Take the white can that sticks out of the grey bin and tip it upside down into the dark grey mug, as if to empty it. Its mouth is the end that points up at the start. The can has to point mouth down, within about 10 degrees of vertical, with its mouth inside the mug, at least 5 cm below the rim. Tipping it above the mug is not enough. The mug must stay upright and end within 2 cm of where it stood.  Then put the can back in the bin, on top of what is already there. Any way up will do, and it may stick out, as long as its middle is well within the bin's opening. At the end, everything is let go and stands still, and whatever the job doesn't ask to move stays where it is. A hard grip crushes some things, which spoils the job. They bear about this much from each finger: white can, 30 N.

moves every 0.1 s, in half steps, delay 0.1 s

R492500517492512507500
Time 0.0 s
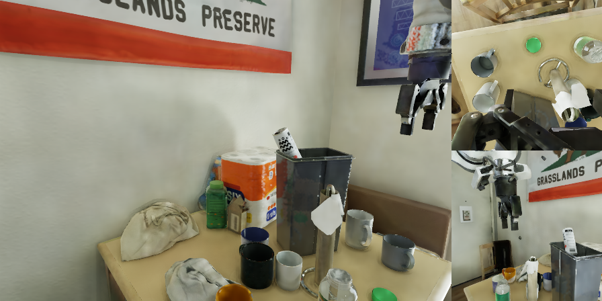C513 R605530391503600505412505452088e657464280

R482500535487526514500
R475500552479538520500
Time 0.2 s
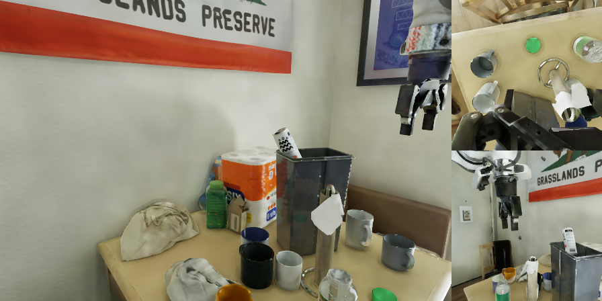C513 R604530392502600504411504454088e656464281

R472498566475544521500
R473498572473544521500
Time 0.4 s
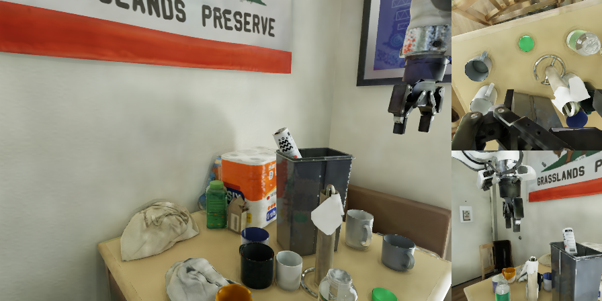C513 R603531394497600500408497462088e655463284

R472496574471544520500
R471494571471546520500
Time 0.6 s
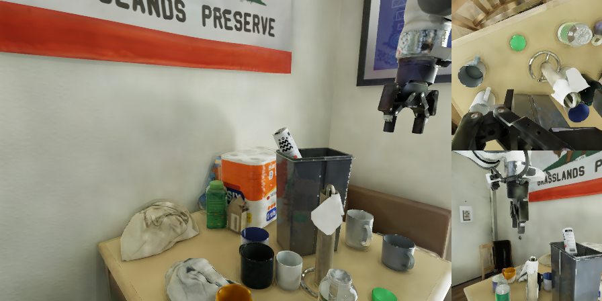C513 R601532399491599495404490473088e652463290

R471492571471546522500
R469492571471546522500
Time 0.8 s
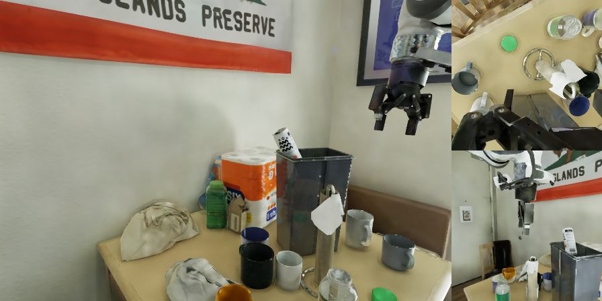C513 R599532404484598490403483485088e649464296

R471492570473544523500
R471492570473544521500
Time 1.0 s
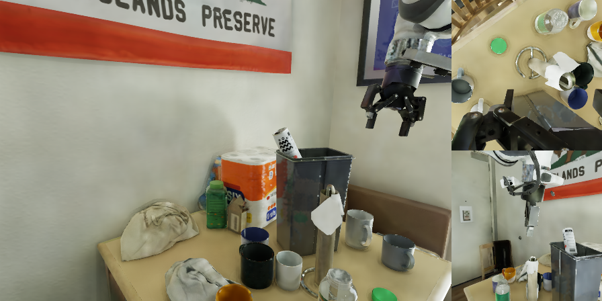C513 R597533408477596486403476497088e647465302

R471492570473544521500
R471492568471544522500
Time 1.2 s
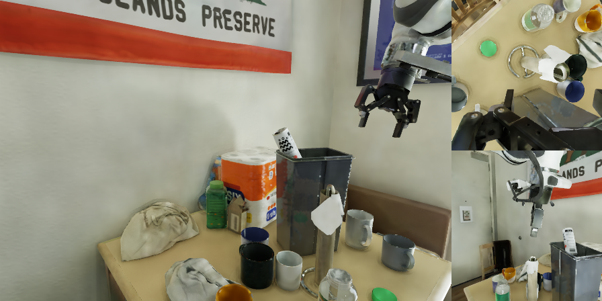C513 R595533413469594484405471510088e645466307

R471492568471544522500
R471494570471544522500
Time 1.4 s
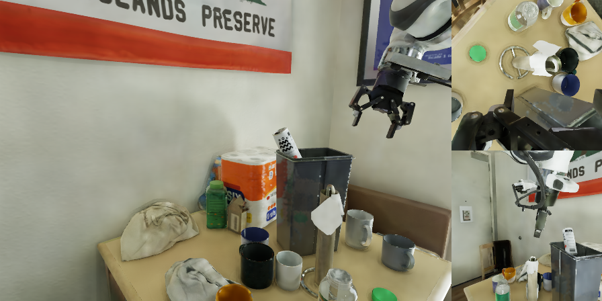C513 R592533417462591482409466522088e643468312

R471494570473544523500
R471494568473542523500
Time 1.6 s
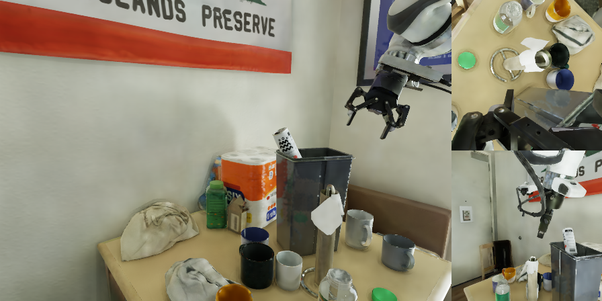C513 R590534422455587481414463535088e642470316

R471494568473542523500
R471494568471542522500
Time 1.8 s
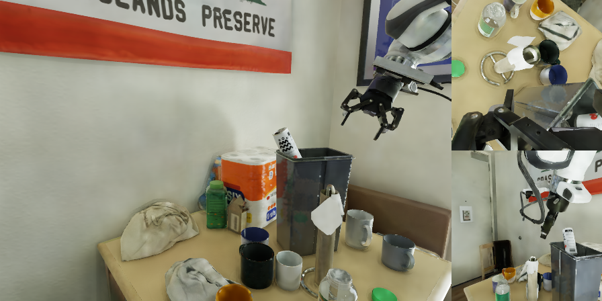C513 R588534427448583482421460546088e641471320

R471494568471544522500
R471496568473544523500
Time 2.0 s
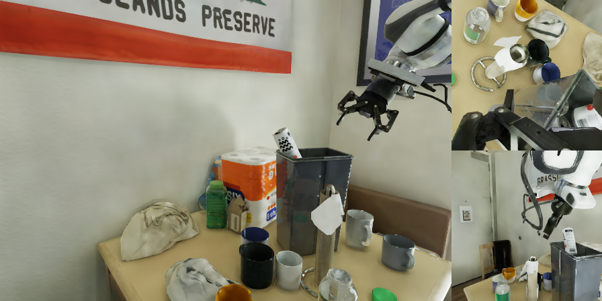C513 R586535431441579482429459557088e641473324

R471496570473544523500
R468498573475546523500
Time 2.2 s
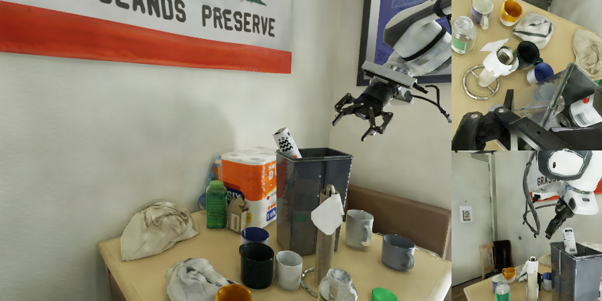C513 R584535435435574483438460567088e640475327

R468500575477546524500
R466500575477546524500
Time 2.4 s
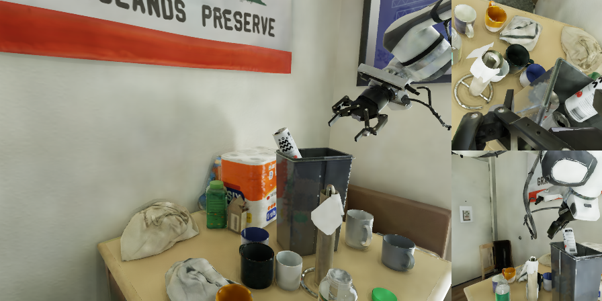C513 R582536439429569487448461576088e640476329

R466502573475546523500
R465502570475546523500
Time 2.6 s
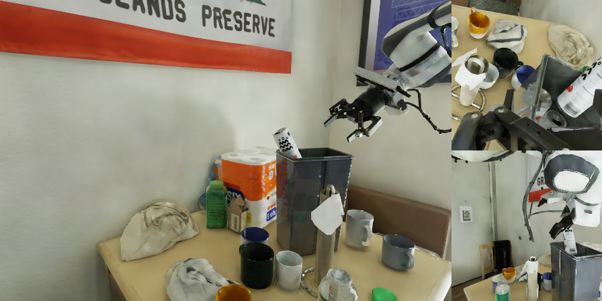C513 R579537444424564491459463583088e639478331

R463504568475546523500
R462504564475546523500
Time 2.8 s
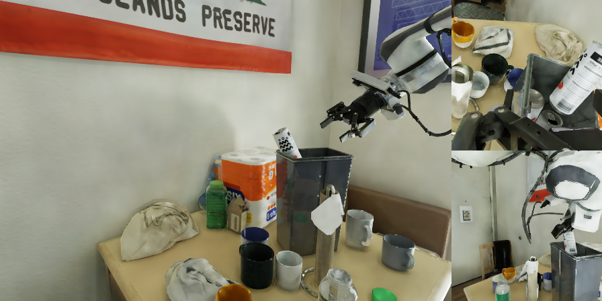C513 R577537449420560496470466589088e639479333

R459508559474546525500
R471504541482534519500
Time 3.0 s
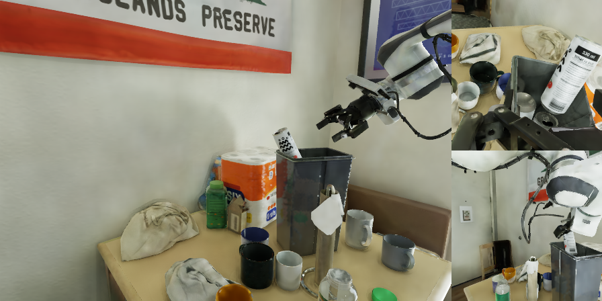C513 R574538454417555502482470594088e638480334

R471506533482532517500
R471504529482530517500
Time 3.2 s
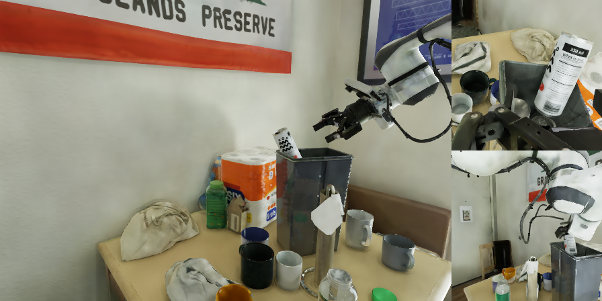C513 R571539457415552506491474596088e637481335

R470502526484530517500
R477502520487524512500
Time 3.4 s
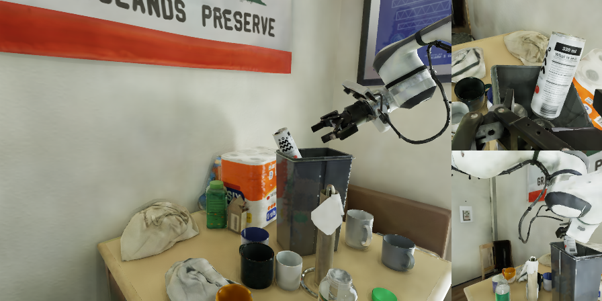C513 R570540459413549510499477597088e637481335

R479502514490520510500
R481500512490520510500
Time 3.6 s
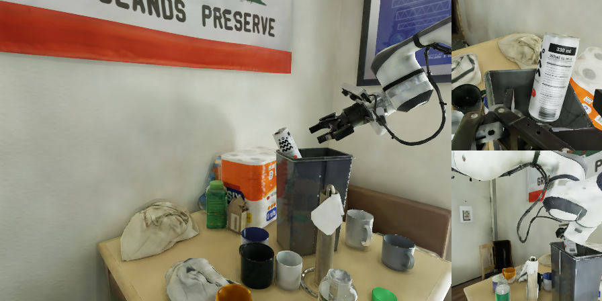C513 R568541460413547513504480598088e636481335

R481500512490520510500
R481500510490518510500
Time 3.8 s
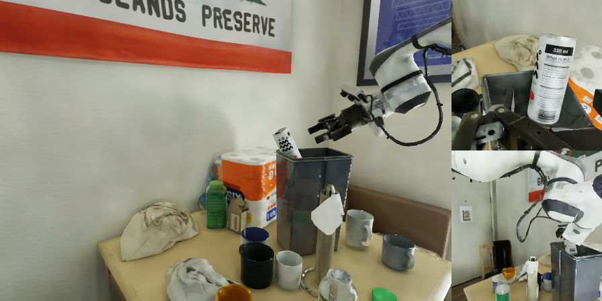C513 R567541461412546516508482598088e636481335

R481500510490518510500
R481500510490518510500
